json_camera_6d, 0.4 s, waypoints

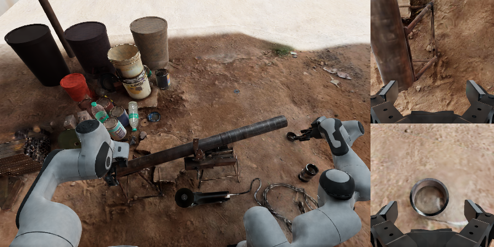R 726 74 1273, -45 16 88, 77 -43 47, 85. L -293 215 858, 1 64 77, 10 77 -63, 85. Camera 1098, -3 -63 -77
{"right": {"position": [0.726, 0.074, 1.273], "rotation": [-0.458, -0.886, -0.068, 0.768, -0.433, 0.471], "gripper": 0.085}, "left": {"position": [-0.293, 0.215, 0.858], "rotation": [0.995, -0.083, 0.054, 0.098, 0.767, -0.634], "gripper": 0.085}}

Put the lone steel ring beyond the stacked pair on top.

{"right": {"position": [0.705, 0.083, 1.310], "rotation": [-0.457, -0.887, -0.067, 0.770, -0.432, 0.470], "gripper": 0.085}, "left": {"position": [-0.293, 0.215, 0.858], "rotation": [0.995, -0.083, 0.054, 0.098, 0.767, -0.634], "gripper": 0.085}}
